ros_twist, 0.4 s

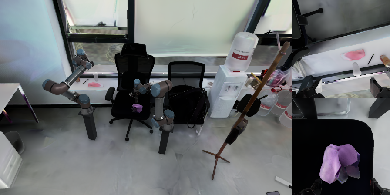R 248 -74 260, 0 0 -100, -99 -14 0, 88. L 377 566 588, 48 2 -88, -1 100 2, 87. Camera -1464 -446 1932, 73 11 -68, 19 -98 5

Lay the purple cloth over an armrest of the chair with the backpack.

right_twist: {linear: {x: 0.001, y: -0.002, z: -0.055}, angular: {x: 0.00, y: 0.00, z: 0.02}}
right_gripper: {position: 0.072}
left_twist: {linear: {x: 0.000, y: 0.000, z: 0.000}, angular: {x: 0.00, y: 0.00, z: 0.00}}
left_gripper: {position: 0.087}
